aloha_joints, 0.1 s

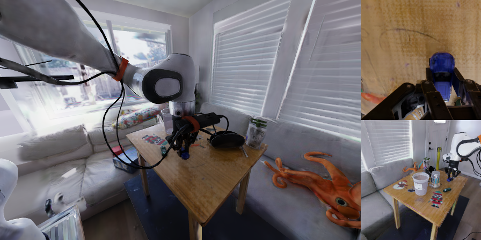R joints -6 -9 -6 -131 -1 123 -87, 482 -106 51, 0 1 -100, -97 24 0, 30. Camera 202 -386 358, 64 66 -39, 71 -70 -3
[-0.113, -0.153, -0.101, -2.280, -0.024, 2.141, -1.517, 0.34]

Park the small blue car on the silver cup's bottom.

[-0.099, -0.189, -0.089, -2.118, -0.028, 1.945, -1.493, 0.00]
